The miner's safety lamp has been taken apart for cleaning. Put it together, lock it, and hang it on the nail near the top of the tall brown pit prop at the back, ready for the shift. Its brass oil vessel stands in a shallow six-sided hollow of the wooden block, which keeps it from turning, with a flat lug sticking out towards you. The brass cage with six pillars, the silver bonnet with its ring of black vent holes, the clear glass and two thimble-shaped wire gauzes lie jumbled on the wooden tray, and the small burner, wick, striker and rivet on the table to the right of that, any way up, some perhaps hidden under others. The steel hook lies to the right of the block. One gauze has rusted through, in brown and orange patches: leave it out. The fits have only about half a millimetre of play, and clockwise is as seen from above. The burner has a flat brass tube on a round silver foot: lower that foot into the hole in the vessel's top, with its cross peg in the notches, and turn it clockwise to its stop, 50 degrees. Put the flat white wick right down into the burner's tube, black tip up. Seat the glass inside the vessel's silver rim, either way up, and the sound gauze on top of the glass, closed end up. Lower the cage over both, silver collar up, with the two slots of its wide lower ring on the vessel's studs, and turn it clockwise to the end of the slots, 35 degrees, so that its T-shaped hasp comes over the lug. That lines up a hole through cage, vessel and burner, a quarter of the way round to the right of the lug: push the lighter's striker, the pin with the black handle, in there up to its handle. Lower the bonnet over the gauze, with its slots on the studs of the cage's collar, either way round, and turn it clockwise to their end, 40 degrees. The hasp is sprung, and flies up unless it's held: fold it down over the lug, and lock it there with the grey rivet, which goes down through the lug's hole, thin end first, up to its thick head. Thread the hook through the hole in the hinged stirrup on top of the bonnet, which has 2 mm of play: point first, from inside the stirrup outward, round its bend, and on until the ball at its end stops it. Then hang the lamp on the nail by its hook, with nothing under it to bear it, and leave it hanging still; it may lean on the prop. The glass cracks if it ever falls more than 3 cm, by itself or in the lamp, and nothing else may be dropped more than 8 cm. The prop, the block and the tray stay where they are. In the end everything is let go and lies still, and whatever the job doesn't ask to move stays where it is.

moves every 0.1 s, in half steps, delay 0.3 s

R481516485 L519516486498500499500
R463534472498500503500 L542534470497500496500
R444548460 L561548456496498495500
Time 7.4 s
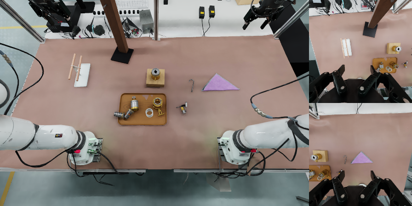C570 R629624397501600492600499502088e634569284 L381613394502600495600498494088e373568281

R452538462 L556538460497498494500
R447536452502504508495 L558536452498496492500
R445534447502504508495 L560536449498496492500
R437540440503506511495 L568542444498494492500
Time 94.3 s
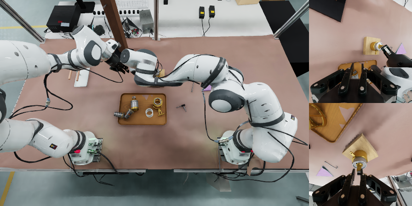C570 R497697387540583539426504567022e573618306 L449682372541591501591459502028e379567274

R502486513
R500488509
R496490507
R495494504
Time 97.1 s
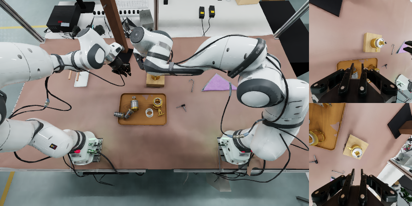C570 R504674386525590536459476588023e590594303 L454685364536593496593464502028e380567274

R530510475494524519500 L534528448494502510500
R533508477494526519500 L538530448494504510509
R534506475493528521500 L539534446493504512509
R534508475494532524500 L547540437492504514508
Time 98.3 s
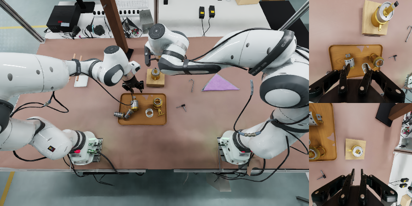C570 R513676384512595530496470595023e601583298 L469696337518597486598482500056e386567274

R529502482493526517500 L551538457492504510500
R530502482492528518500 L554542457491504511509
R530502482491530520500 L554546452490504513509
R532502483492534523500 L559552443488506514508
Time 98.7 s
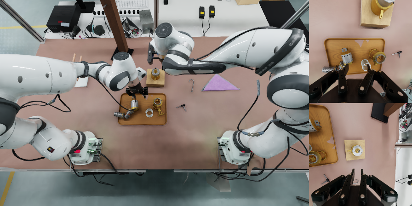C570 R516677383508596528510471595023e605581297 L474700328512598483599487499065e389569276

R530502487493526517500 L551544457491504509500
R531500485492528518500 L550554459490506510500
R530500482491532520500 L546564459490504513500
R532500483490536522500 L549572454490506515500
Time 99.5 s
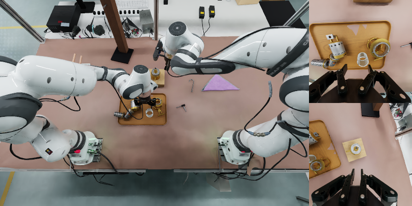C570 R521678380500597523535479591023e610577293 L482711314501597476600499497074e399573282

R551500482484554530500 L513510505
R549498481484554530500 L513510505
R548498483482554529500 L510510503
R548498483480554528500 L508512502
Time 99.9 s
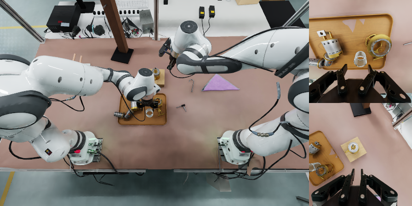C570 R527680379491598517558491581023e614574289 L485714312499597474600500496074e403575285

R547496485480554528500 L505510503
R546496487481554526500 L503506502
R546494487479554525500
R546494487477552524500
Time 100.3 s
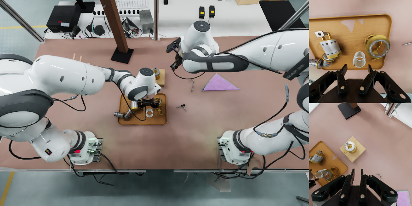C570 R532681377483598512574504567023e617572286 L486715312499596473600500496074e403576286

R544494486477552526500 L498496499
R545492488477552526500 L497496498
R543492489477550521500 L497496498
R537490491478546520500 L496496500
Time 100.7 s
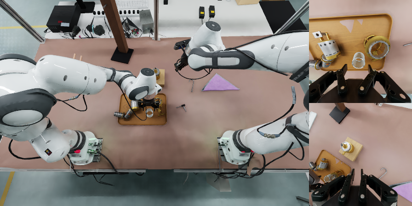C570 R538682376475597507586519548023e620570283 L487716312499596473600500496074e404577287

R528488490481540517500 L496496500
R519488490485530515500 L496496500
R517486491486526513500 L497496498
R517486491486526513500 L497496498
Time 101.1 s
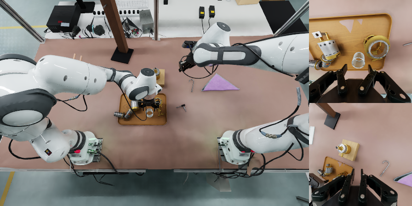C570 R544683375468595503592530526023e622569281 L487716312499596473600500495074e404577287

R519486490483528514500 L497496498
R522486489482528513500 L497496498
R517484489484522512500 L497498498
R509482491490516510500 L497498498
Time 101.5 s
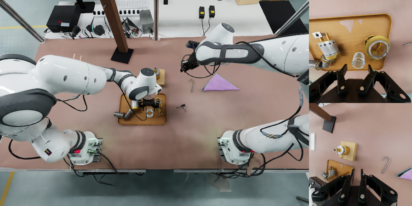C570 R547683374464593502593535513023e623569280 L487715312499596473600500495074e404577287

R502482492492512510500 L497500498
R500482491493510508500 L497502498
R499482493493510508500
R499482493494508506500
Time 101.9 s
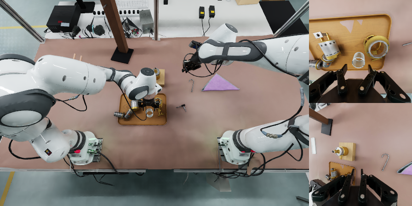C570 R549684374462593500592537506023e624569280 L487715312499596473600500495074e404577286

R501484494497506505500
R502488497498504503500
R500494496
hold
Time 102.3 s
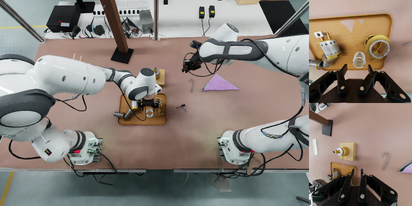C570 R549682374460592499592540503023e624569279 L486715312498596473600500495074e404576286

hold
R497504501
R496502503
R496502503
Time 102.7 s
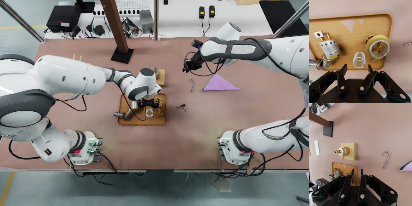C570 R549681373459591500591541502023e625568277 L486715312498596473600500495074e404576286

R496502503
R498502503
R498502503
R500502504
R498502503
R498502503 L502510497500496500500
R498502503 L503522495
R498502503 L502532492500492500500
R498502503 L503540490499492502500
R498502503 L505536491497492501500
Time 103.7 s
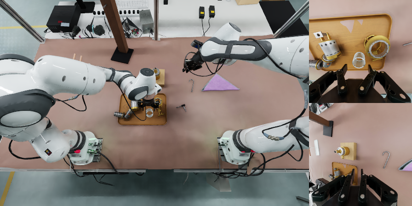C570 R549681373460591499591540502023e625568277 L486715312499597474600500495074e404577286

R498502503 L509536491496490503500
R498502503 L511534492497490501500
R498502503 L511534492497490501500
R498502503 L511530492497492501500
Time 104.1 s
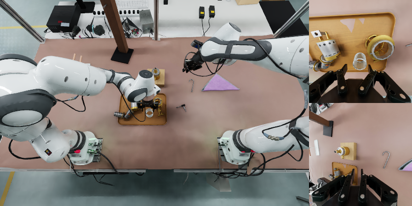C570 R549681373460591499591540502023e625568277 L485719312500597474600500496074e405577287

R498502503 L511530492496492503500
R498500503 L511530492496494503500
R498500503 L511528492497494501500
R498500503 L513528493497494501500
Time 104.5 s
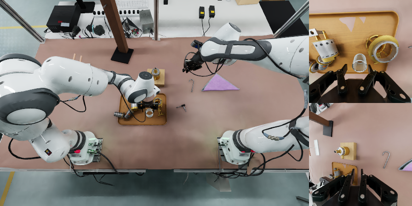C570 R549682373460591499591540502023e625568278 L485722312500597474600500498074e406578288

L513522493497494501500
L511518492497494501500
L510514494
L510514494
